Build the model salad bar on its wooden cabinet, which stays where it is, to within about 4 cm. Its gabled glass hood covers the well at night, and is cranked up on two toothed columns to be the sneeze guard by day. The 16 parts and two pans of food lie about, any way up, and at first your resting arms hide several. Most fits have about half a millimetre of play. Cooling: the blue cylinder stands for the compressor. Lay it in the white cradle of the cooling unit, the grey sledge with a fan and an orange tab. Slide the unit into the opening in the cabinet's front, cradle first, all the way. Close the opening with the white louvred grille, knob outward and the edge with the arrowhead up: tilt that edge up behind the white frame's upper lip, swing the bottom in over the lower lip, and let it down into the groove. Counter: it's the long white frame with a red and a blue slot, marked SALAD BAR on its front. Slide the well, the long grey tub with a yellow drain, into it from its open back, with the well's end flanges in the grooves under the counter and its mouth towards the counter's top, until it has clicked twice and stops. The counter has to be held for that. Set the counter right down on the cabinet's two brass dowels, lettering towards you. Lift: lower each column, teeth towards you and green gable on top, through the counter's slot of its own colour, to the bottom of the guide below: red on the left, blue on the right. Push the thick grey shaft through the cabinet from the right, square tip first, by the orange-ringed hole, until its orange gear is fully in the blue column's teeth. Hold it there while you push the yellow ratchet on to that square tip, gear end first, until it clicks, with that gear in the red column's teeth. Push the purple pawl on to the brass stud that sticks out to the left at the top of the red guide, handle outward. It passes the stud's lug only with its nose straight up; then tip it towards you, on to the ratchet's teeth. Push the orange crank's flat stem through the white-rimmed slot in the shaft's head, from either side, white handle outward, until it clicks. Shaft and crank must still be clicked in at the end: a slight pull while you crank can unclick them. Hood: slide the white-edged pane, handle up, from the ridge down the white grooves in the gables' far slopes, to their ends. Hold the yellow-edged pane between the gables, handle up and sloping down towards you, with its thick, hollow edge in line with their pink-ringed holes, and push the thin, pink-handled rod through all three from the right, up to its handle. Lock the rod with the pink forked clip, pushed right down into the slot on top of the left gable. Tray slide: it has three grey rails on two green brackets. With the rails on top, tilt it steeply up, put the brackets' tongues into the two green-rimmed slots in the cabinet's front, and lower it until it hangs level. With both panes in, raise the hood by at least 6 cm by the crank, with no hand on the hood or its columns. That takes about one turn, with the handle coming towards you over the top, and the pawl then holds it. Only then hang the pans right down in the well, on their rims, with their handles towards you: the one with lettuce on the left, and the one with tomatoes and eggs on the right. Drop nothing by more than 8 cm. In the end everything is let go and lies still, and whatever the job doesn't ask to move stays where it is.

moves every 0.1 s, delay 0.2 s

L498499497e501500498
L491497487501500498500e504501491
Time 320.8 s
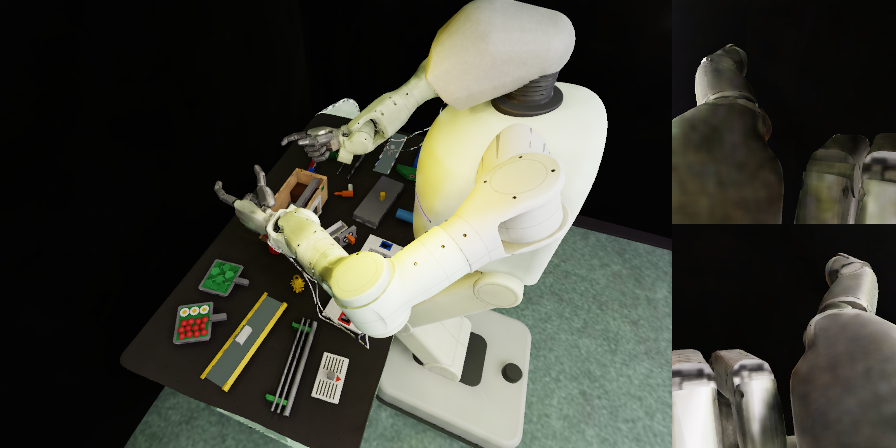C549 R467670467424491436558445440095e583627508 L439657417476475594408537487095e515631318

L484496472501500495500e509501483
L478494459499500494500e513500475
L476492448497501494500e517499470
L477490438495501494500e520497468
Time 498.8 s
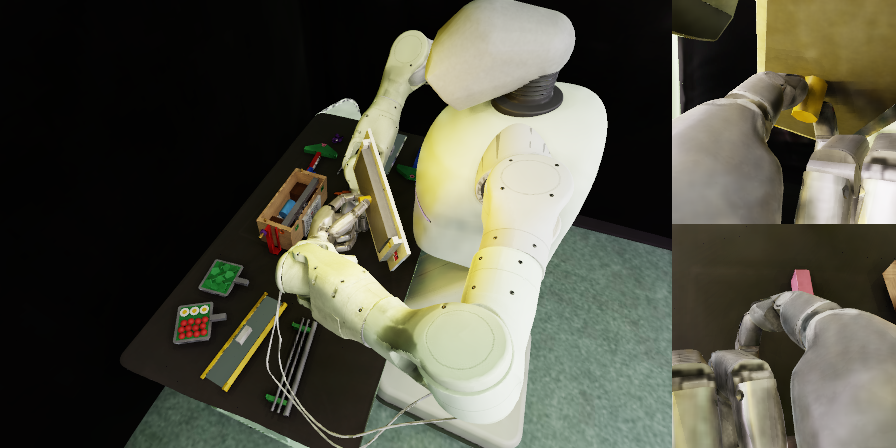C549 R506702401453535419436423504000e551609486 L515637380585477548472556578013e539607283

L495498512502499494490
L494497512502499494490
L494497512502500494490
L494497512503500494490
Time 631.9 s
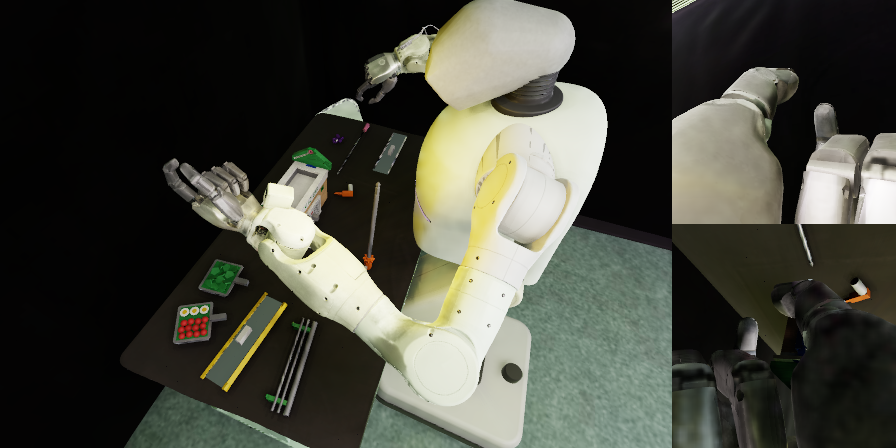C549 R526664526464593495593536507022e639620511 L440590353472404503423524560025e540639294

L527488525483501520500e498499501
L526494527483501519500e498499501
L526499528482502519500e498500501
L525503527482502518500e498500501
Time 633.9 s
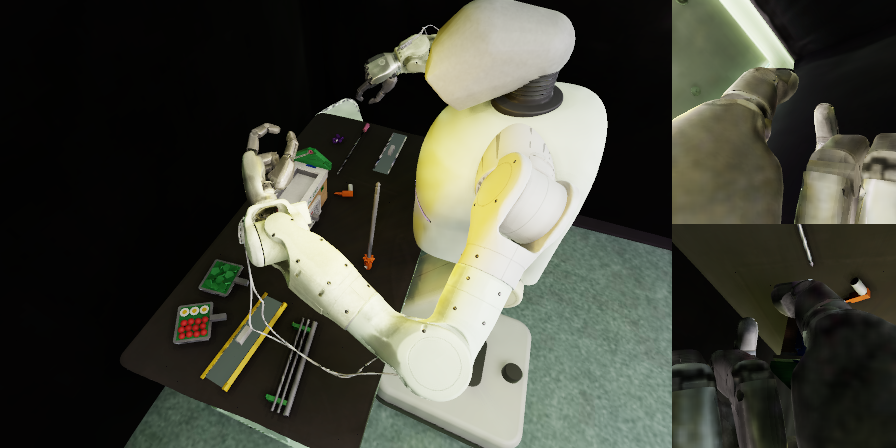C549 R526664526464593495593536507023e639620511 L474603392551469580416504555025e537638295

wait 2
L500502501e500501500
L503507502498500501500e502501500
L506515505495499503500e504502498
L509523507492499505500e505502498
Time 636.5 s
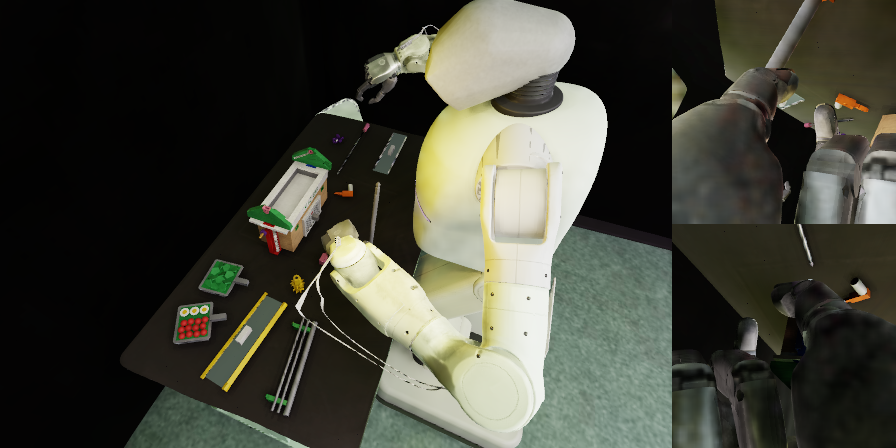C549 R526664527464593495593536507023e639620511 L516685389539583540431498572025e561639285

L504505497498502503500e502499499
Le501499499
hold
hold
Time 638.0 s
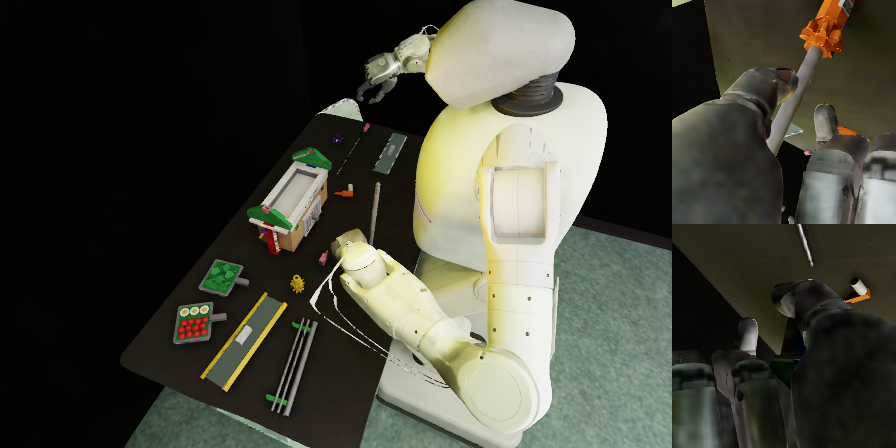C549 R526664527464593496593536507023e639620511 L521694387536587534433499574025e564640285

L501504501
L501504502
L501503502
L501503501
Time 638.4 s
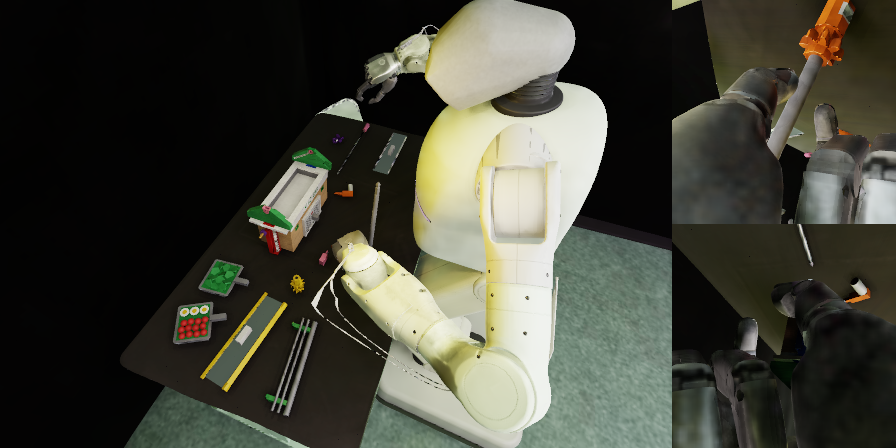C549 R526664527464593496593536507023e639620511 L521695387536587534433499574025e563639285

L501503501e496497499
L501503501e495496499
L500503501
L501503501
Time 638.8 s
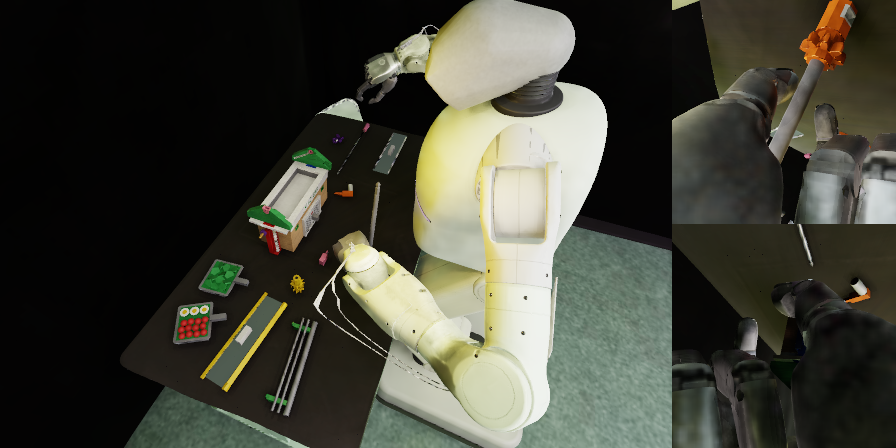C549 R526664527464593496593536507023e639620511 L522697388536587534433499574025e562639285

L501503501
L501504501
L500502501
L500500502500500500488e495496499
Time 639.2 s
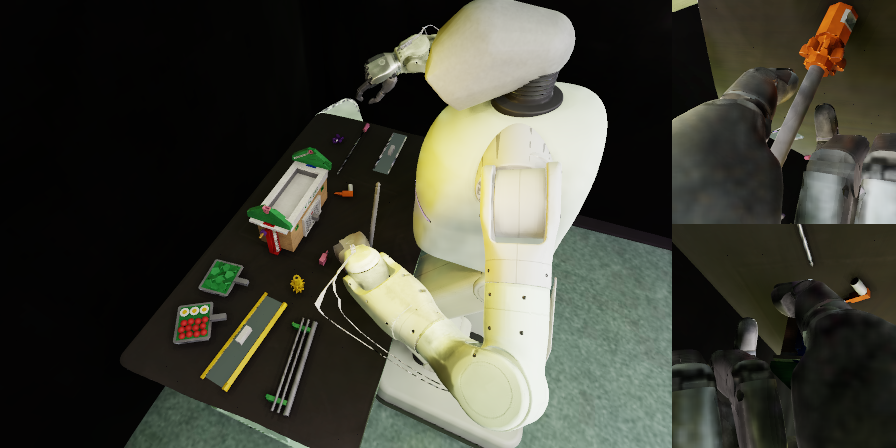C549 R526664527464593496593536507023e639620511 L522698388536587534433499574025e562639285

L501500503500500500488e494496499
L501500503
L501500502500500500488
L500500500500500501487
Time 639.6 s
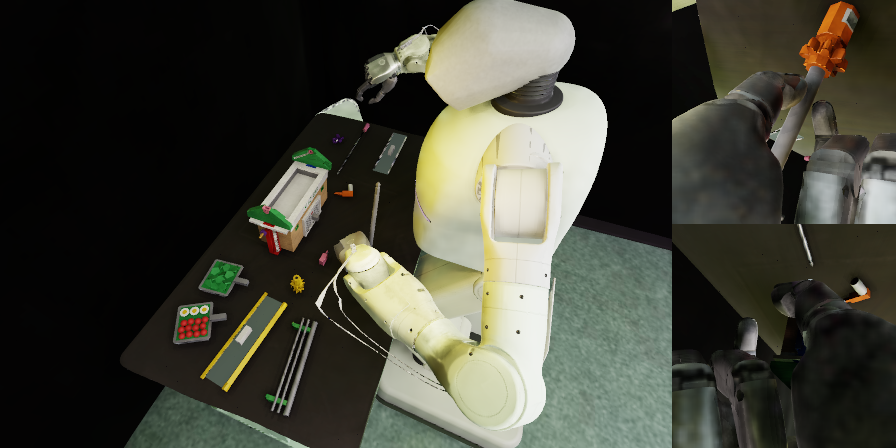C549 R526664527464593496593536507023e639620511 L523698389536587534433499574014e560639285

L500500500500500501494
L500500500500500500494
L500500500500500500494
hold
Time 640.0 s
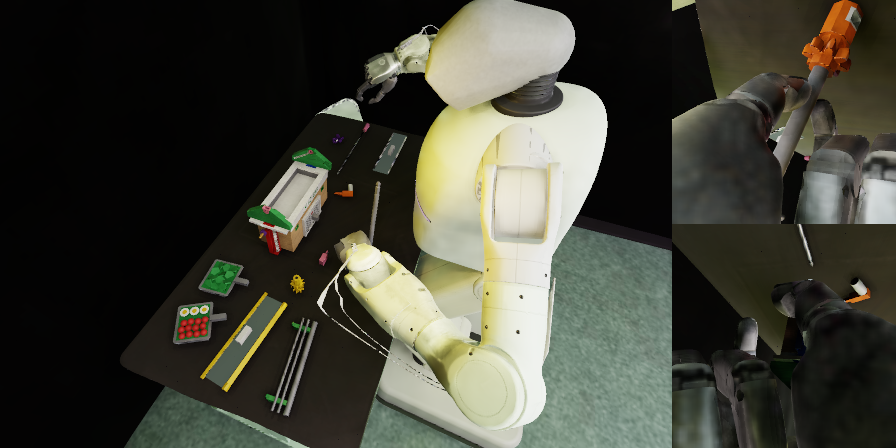C549 R526664527464593496593536507023e639620511 L523698390536587534433498574008e560639285

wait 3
L500497500
L500493500
L498483501502499499494
L497474502503498498494
L494477505508496497494
L490484508514494496494
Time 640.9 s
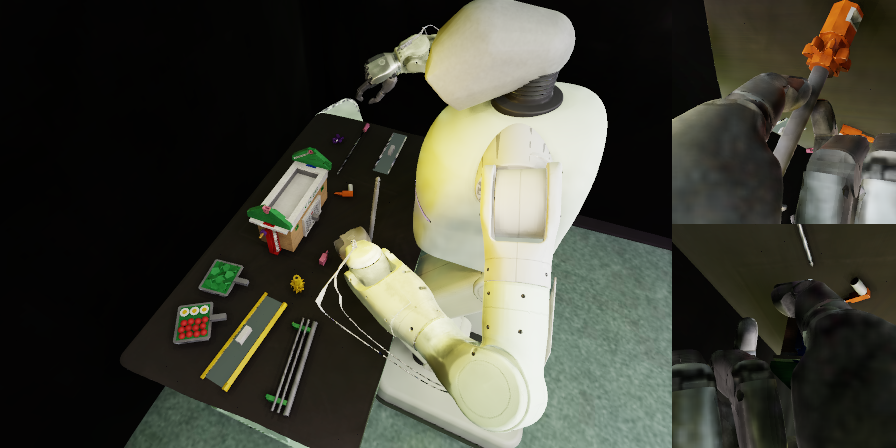C549 R526664527464593496593536507023e639620511 L522693390536586536432497574008e560638284

L489486510516492495494
L489486510516491494494
L489486510516491495494
L489485510515491495494
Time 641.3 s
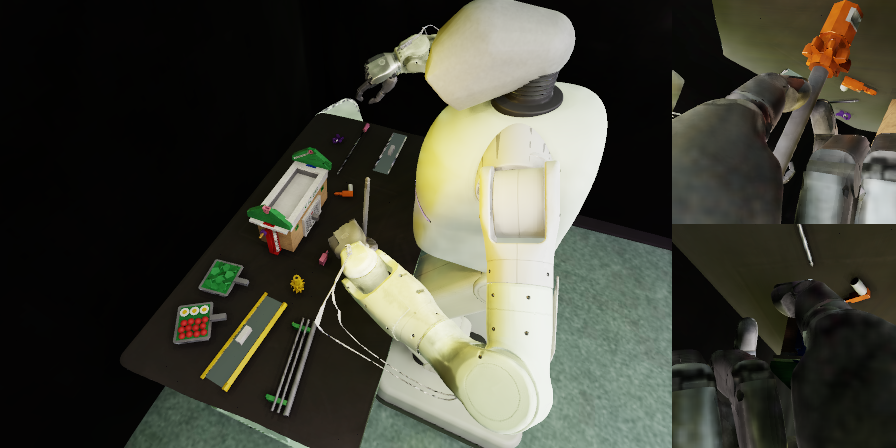C549 R526664527464593496593536507023e639620511 L518685394537574556425488565008e563639285

L489485510515491495494
L489486510515490495494
L489486511515490495494
L488485511515490495494
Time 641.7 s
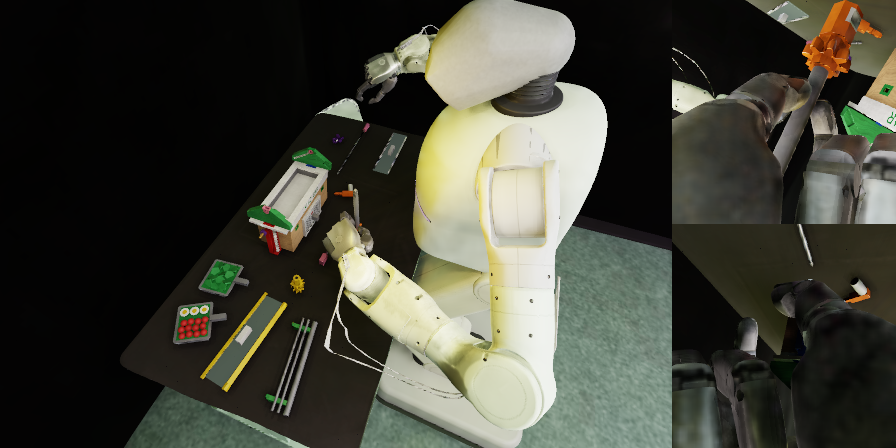C549 R526664527464593496593536507023e639620511 L513679398532556576416480550008e569645288

L489485510515489495494
L489485510514488495494
L489486511513488495494
L489485511514488495494
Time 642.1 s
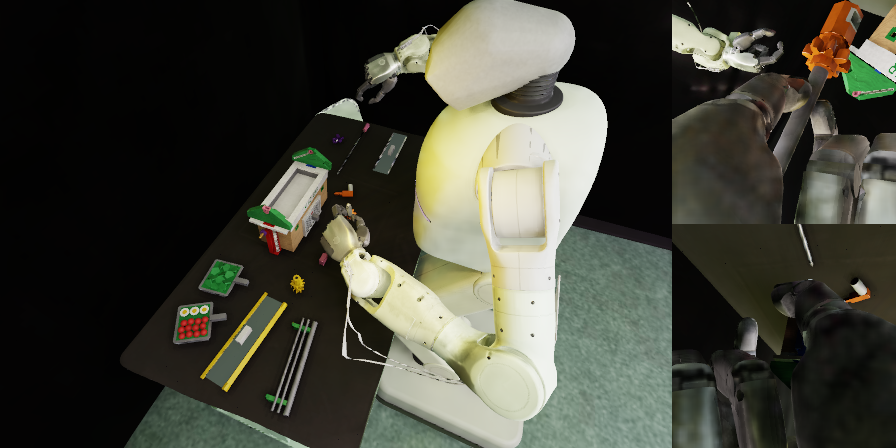C549 R526664527464593496593536507023e639620511 L508672402522536591408477531008e575652294

L493491506508493497494
L498498501
hold
hold
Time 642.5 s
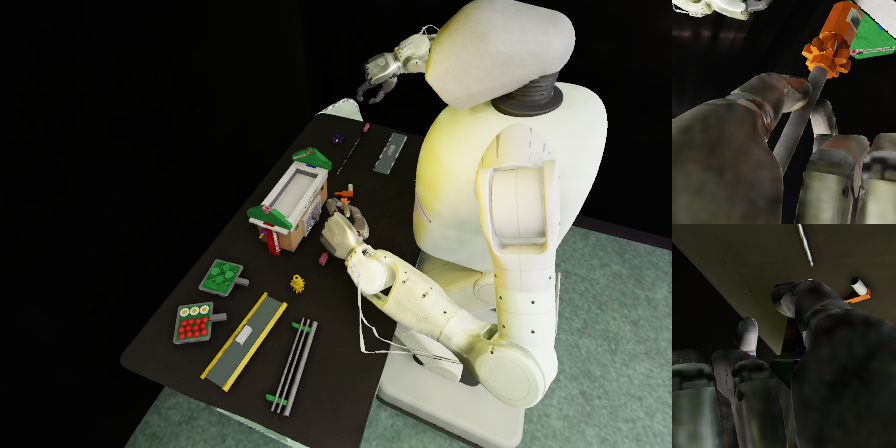C549 R526664527464593496593536507023e639620511 L505668405511521597403479516008e580657299

hold
R500500499499500500500e499500500
R500502497497500500500e499501500
R500504493494501500500e499502500
R499506489491502500500e499504499
R498509486488503499500e499506499
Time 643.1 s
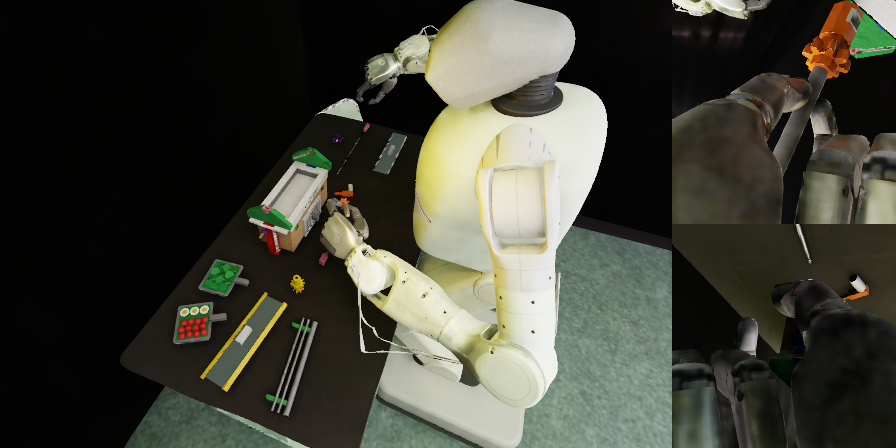C549 R526664525464593493593537505023e639620511 L505668405511521597403479516008e580657299

R498509483485503500500e499507498
R497509479483504500500e499509498
R497511476480504499500e498510497
R496511474478504499500e497511497
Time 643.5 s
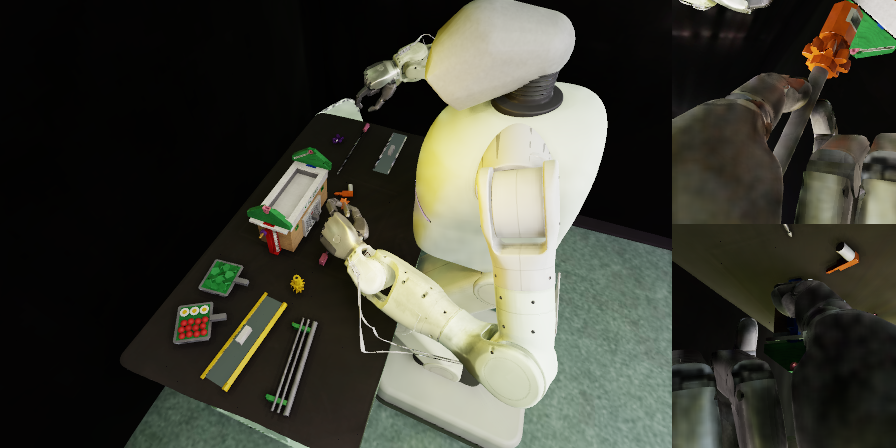C549 R525668519464590476593536494023e639623511 L505668405511521597403479516008e580657299

R495510473477505499500e497511497
R495510470475505498500e497512496
R495509468473505497500e496513496
R494508467472504496500e495514496
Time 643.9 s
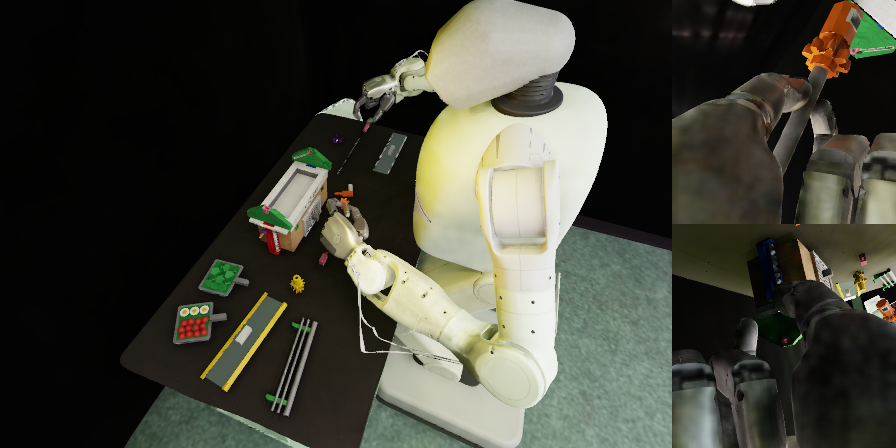C549 R523672507463578449593529476023e638627509 L505668405511521597403479516008e580657299

R494508466471504495500e493514496
R493506465470504494500e493515495
R493506465469504493500e492515495
R492505464468503493500e491515495
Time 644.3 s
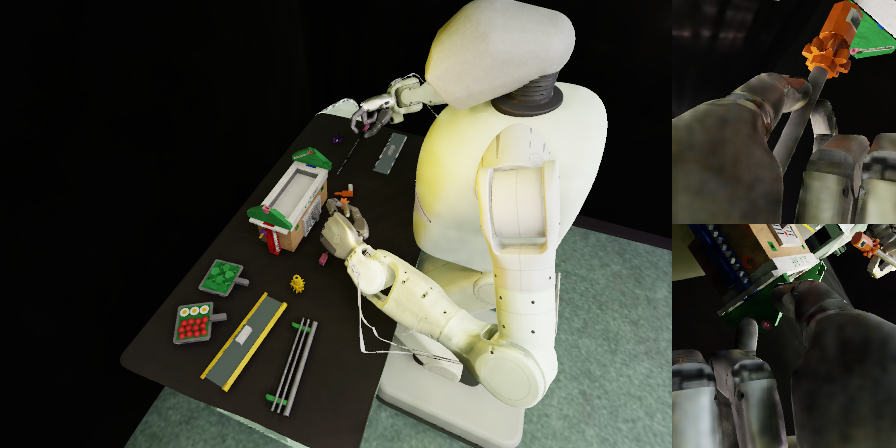C549 R521675492463552423592509461023e635633508 L505668405511521597403479516008e580657299

R492504464468502492500e489515495
R492503464469502491500e489514495
R493503464469501490500e488513495
R493503464469500489500e487513495
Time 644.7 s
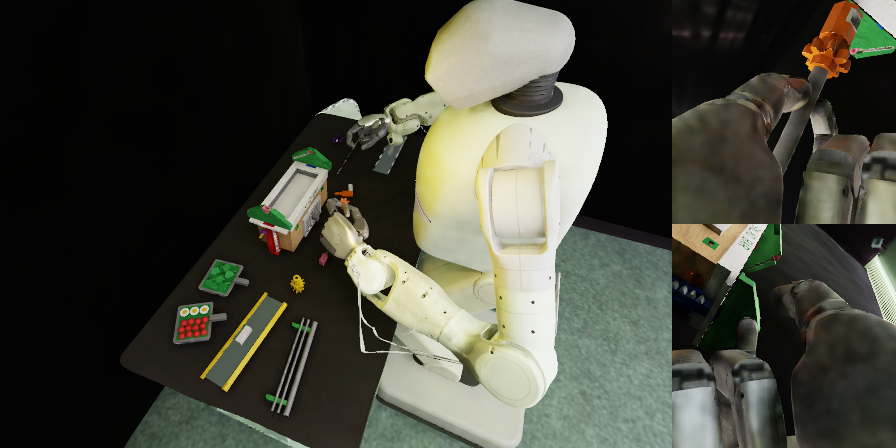C549 R518677476463515408589478460023e631640505 L505668405511521597403479516008e580657299

R493503464470499488500e486513494
R494503464470498488500e486513494
R495503466471498488500e485512494
R495503466472497488500e485511494
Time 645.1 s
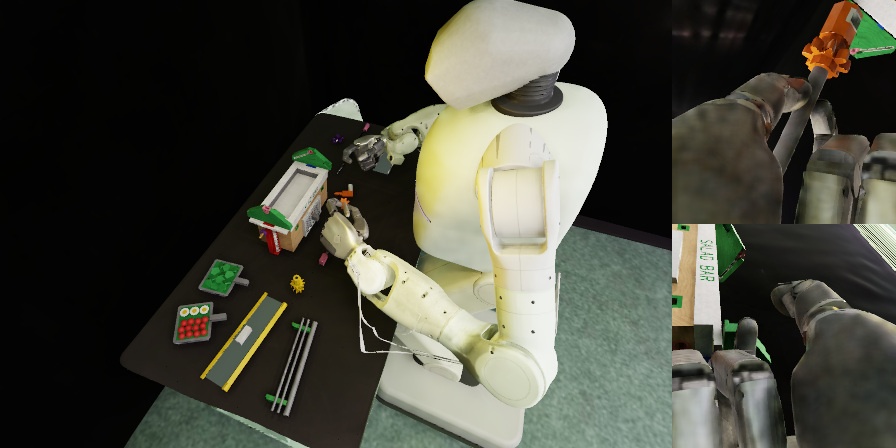C549 R515678461462479410582448478023e626645503 L505668405511521597403479516008e580657299

R495503467474496488500e484510495
R496503468475496487500e485509495
R497504470477496487500e486508495
R499504471478496488500e485507495
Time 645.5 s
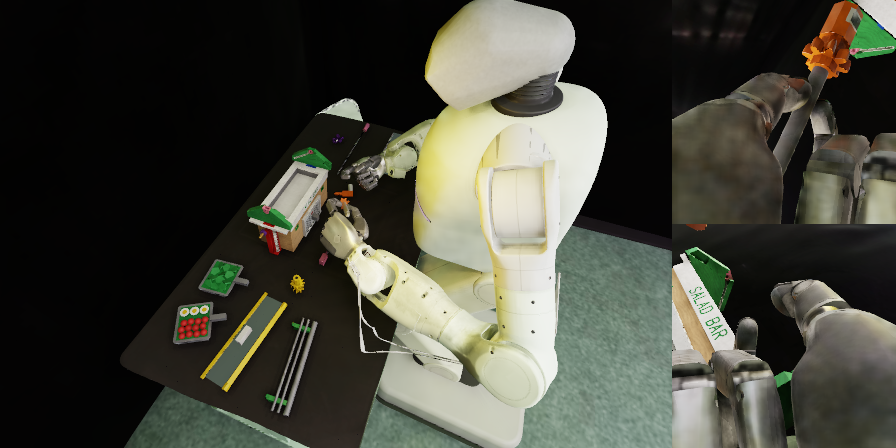C549 R513679447459451423571429507023e619649501 L505668405511521597403479516008e580657299

R499504473480496488500e486506495
R499505475482496489500e486505495
R500505476483496489500e486505496
R501505478485496490500e488504496
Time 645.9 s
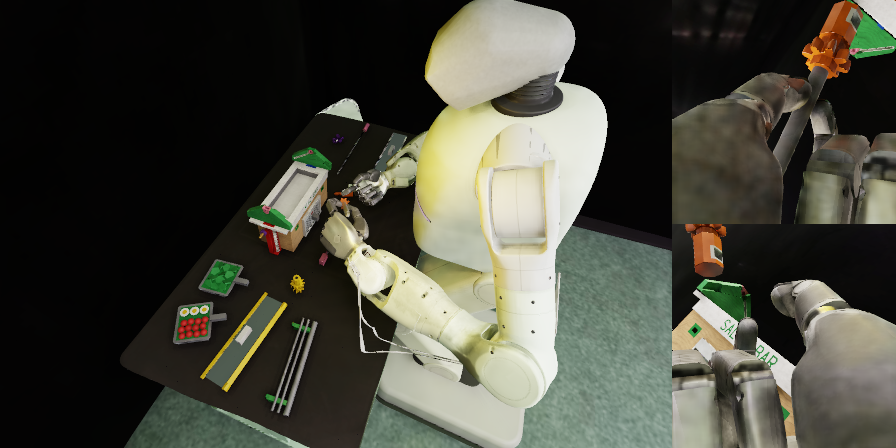C549 R512681435452438439555424534023e614652499 L505668405511521597403479516008e580657299

R501505481487497491500e489503496
R501504483489497492500e490503497
R501504485490497493500e491502497
R501504488492498494500e493502498
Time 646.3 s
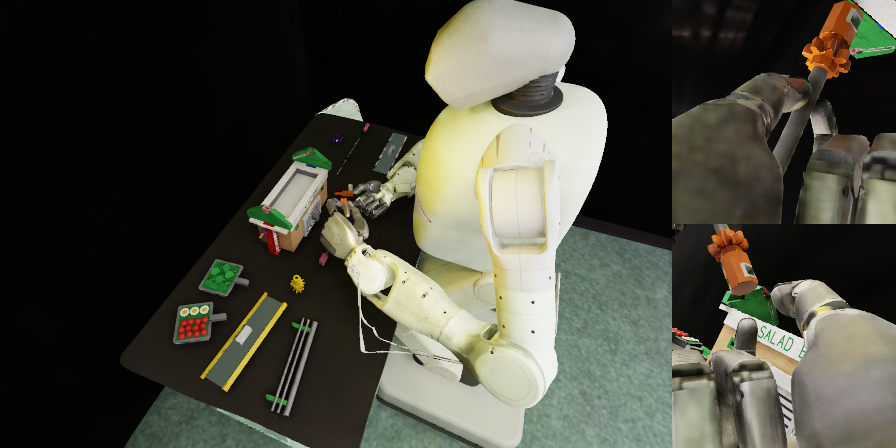C549 R512683427445433450542426553023e608654497 L505668405511521597403479516008e580657299

R501503491494499495500e495501498
R501501494496499496500e496500499
R500500496497499498500e498500500
Re499501499
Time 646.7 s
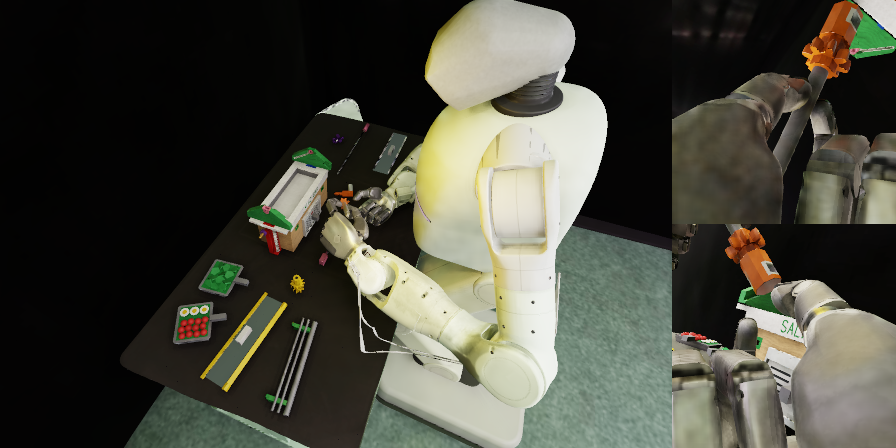C549 R513685422440434456534429561023e606654496 L505668405511521597403479516008e580657299

hold
hold
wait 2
R494491493500500500514
R487481486499500500514
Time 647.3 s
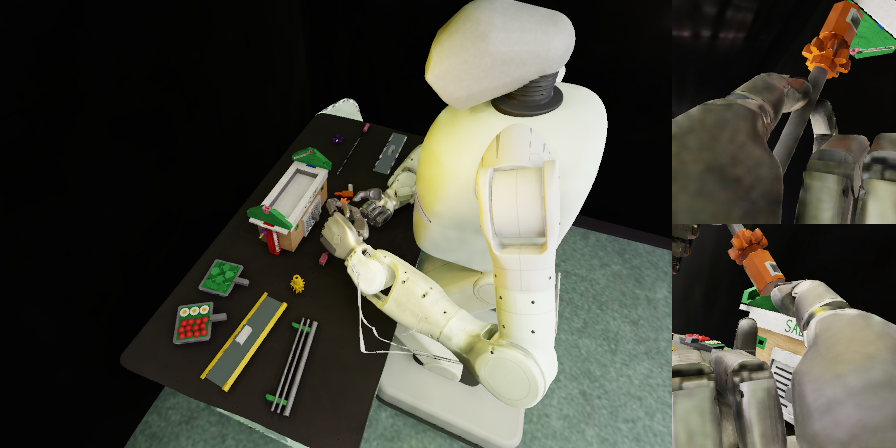C549 R513685422439433457533429563023e605655496 L505668405511521597403479516008e580657299

R485480486499500500507
R486484488
R491492494500500500488
R495498500500500500488
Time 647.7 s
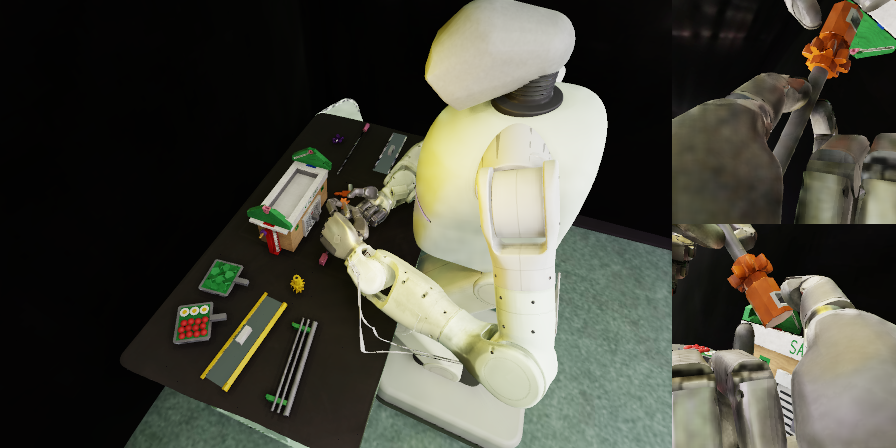C549 R508679417439433457533430563035e602655495 L505668405511521597403479516008e580657299

R497501501500500500495
R498500500500500500485
R500500500500500500484
R501501500500499500491
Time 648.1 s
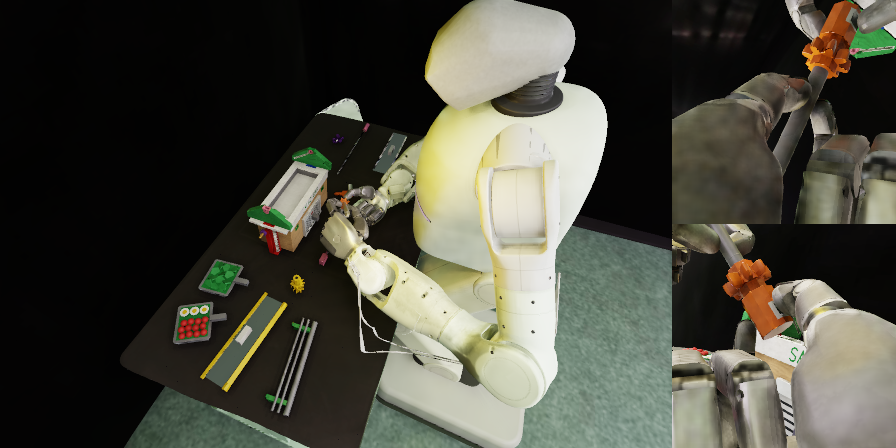C549 R506677416439433457533430563022e601655495 L505668405511522597403479516008e580657299

R500500499500499500491
R500500499501500500492
hold
hold
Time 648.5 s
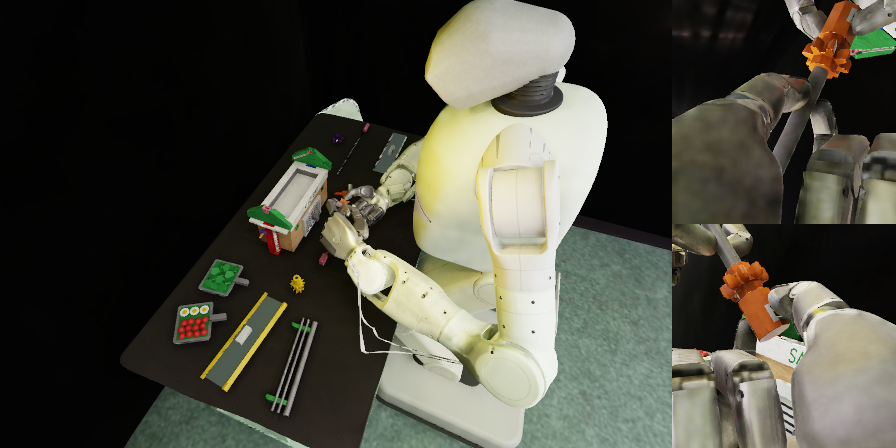C549 R506677416440433457533430564020e601655495 L505668405511522597403479516008e580657299

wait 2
L500500501500500500523
L500500501500500500523
L500500500500500500517
hold
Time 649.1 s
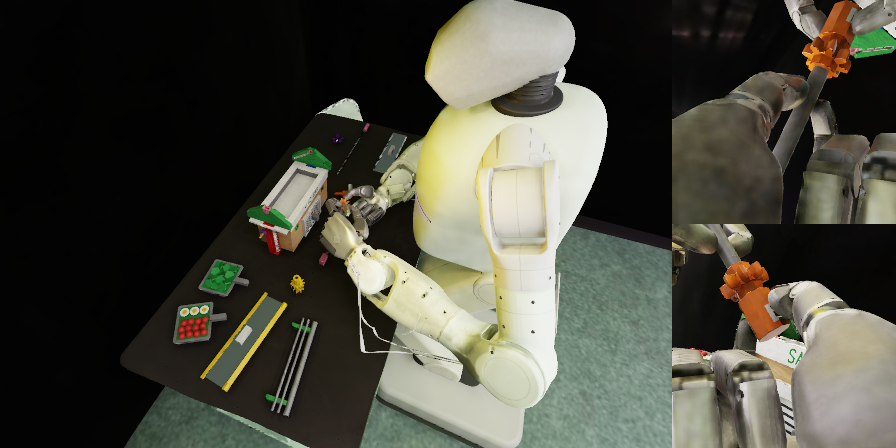C549 R506677416440433457533430563020e601655495 L505668405511521597403479516018e580657299

hold
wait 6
L498499488e502494493
L496494467e505482481
L497492465e505479479
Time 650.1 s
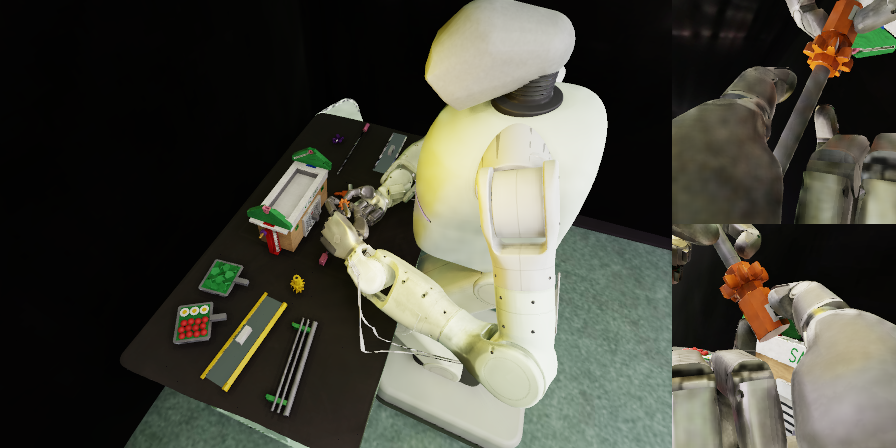C549 R506677416440433457533430563020e601655495 L505668404511521597403479516027e580657299

L499496483e502489489
L500499497
hold
hold
